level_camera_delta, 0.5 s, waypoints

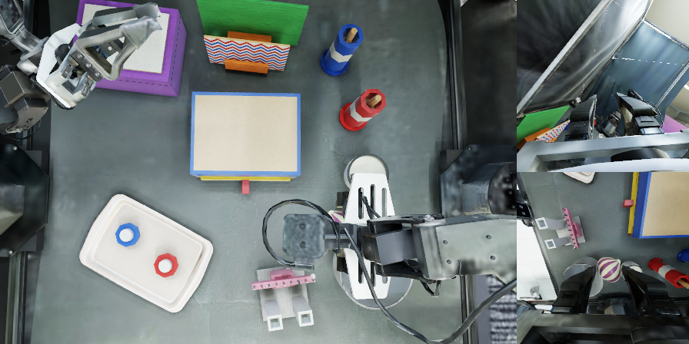R 139 532 -38, -13 99 0, 3 0 100, 47. L -110 386 204, 85 -35 40, 8 -67 -74, 40. Camera 700, 3 100 8, 100 -3 0

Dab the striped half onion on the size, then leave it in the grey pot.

R581517419500503484483 L500500500500500500501
